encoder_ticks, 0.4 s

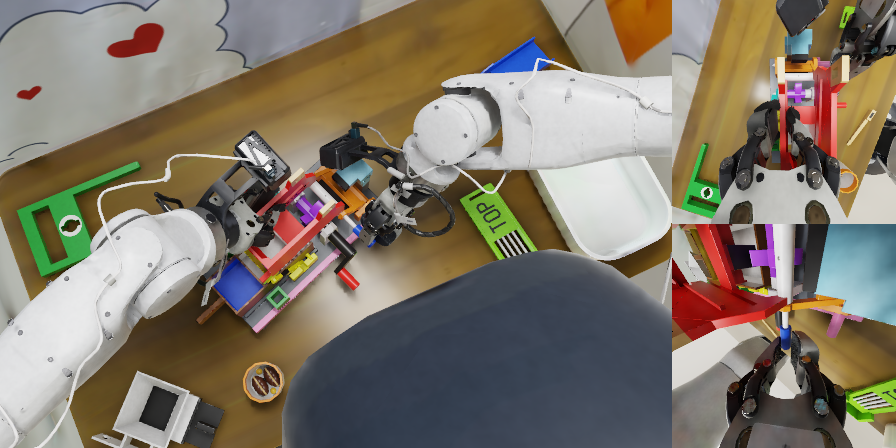R joints 5 -42 -28 -100 39 10 46, 325 -95 112, -18 55 -81, 26 -77 -58, 13. L joints 10 -47 5 -104 20 -8 -34, 412 16 172, 21 -62 -75, -94 -33 0, 8. Camera 179 25 1030, 20 -9 -98, -42 -91 0
2100,1571,1732,916,2497,2157,2572,13,2158,1512,2104,867,2270,1957,1666,8

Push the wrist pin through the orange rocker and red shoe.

2099,1555,1739,942,2503,2153,2575,0,2158,1512,2104,867,2270,1957,1666,0
